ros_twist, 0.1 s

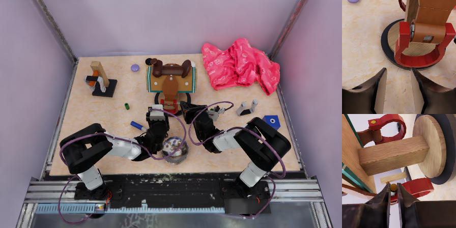R 352 -61 123, 95 22 -23, -25 3 -97, 11. L 314 46 95, 98 -5 -18, -4 -100 6, 36. Camera -161 -26 951, 49 2 -87, 0 -100 -3

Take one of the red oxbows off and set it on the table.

right_twist: {linear: {x: 0.000, y: 0.000, z: 0.000}, angular: {x: 0.00, y: 0.00, z: 0.00}}
right_gripper: {position: 0.000}
left_twist: {linear: {x: 0.070, y: -0.004, z: -0.031}, angular: {x: -0.03, y: 0.03, z: -0.02}}
left_gripper: {position: 0.036}
